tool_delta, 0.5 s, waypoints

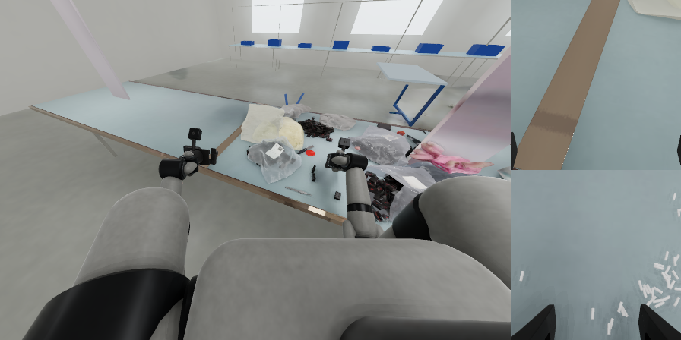R 400 489 534, 30 65 70, 93 -5 -35, 46. L -222 409 519, 15 44 88, 99 0 -17, 89. Base. Camera 534, 0 71 70, 100 0 0

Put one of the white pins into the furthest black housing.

R501502511495492510501 L500500500 B500500500
